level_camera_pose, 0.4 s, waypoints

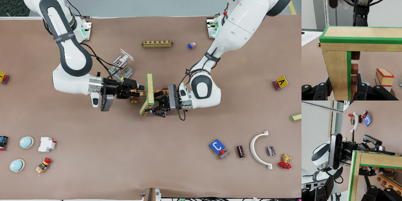R -63 756 327, 92 40 3, -39 91 -15, 60. L -35 873 297, -96 27 -3, -4 -3 100, 44. Camera 1038, -2 94 35, 100 2 0
R484689332592540503461591485060 L491718324404527497496497600044

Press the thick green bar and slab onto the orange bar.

R483690339575566501439570462059 L491718324404527497496497600003
